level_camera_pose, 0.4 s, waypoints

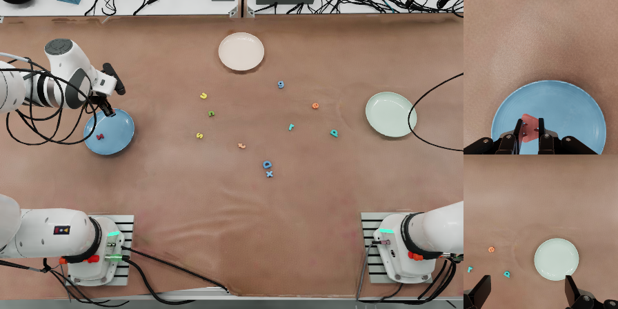R 531 614 640, 1 100 -2, 100 -1 -3, 89. L -469 939 485, -2 100 -2, 55 -1 -83, 22. Camera 1027, -1 95 32, 100 1 0
R633653410501600498600499497089 L383735371498600498555499417022

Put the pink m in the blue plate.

L376749370500600500555500417000
